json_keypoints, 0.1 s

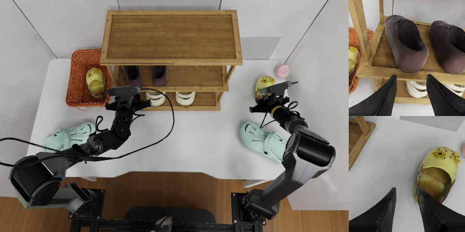R 436 -380 92, 69 20 -70, 31 -95 3, 29. L 380 150 226, 88 -4 -48, 4 -99 16, 43. Camera -25 -31 1021, 37 2 -93, 4 -100 -1
{"right": {"points": [353.5, -404.3, 175.6, 428.5, -356.8, 91.3, 443.5, -403.0, 92.6]}, "left": {"points": [275.2, 155.1, 283.5, 381.6, 118.9, 231.0, 379.0, 181.1, 220.8]}}

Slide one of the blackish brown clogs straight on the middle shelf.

{"right": {"points": [359.0, -413.1, 174.5, 432.9, -358.6, 93.4, 449.6, -405.5, 92.3]}, "left": {"points": [272.7, 150.2, 285.8, 379.2, 113.4, 233.6, 377.3, 176.6, 224.3]}}
